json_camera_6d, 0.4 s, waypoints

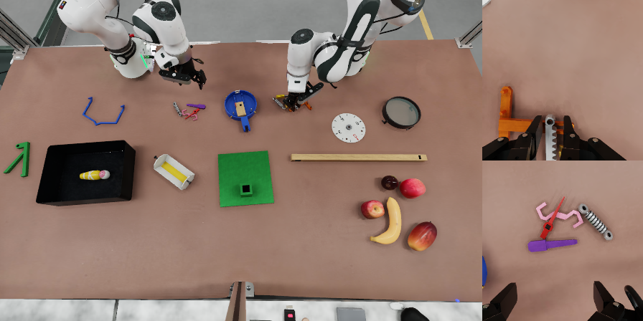R -219 -329 1003, 2 33 94, -97 -23 10, 89. L 251 -249 1053, 15 43 89, -82 56 -13, 28. Camera 939, -2 -33 -94
{"right": {"position": [-0.219, -0.329, 1.003], "rotation": [-0.245, 0.918, -0.313, -0.969, -0.226, 0.098], "gripper": 0.089}, "left": {"position": [0.251, -0.249, 1.053], "rotation": [0.551, 0.711, -0.437, -0.821, 0.557, -0.128], "gripper": 0.028}}

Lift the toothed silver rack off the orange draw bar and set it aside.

{"right": {"position": [-0.219, -0.329, 1.003], "rotation": [-0.245, 0.917, -0.313, -0.969, -0.226, 0.098], "gripper": 0.090}, "left": {"position": [0.253, -0.251, 1.050], "rotation": [0.550, 0.710, -0.440, -0.821, 0.555, -0.129], "gripper": 0.027}}
